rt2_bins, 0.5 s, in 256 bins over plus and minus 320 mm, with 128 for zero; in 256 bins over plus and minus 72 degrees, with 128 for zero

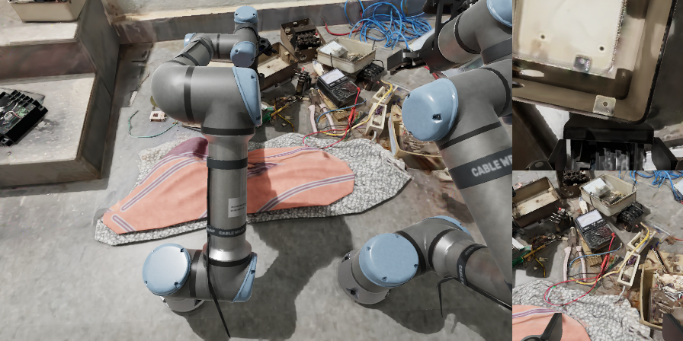R 374 -324 441, 52 -1 -85, -2 -100 0, 87. L 746 53 40, 1 0 -100, -73 -69 -1, 77. Camera -162 40 942, 50 0 -87, -4 -100 -2

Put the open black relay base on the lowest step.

0 128 128 128 128 128 128 0 128 128 128 128 129 128 149
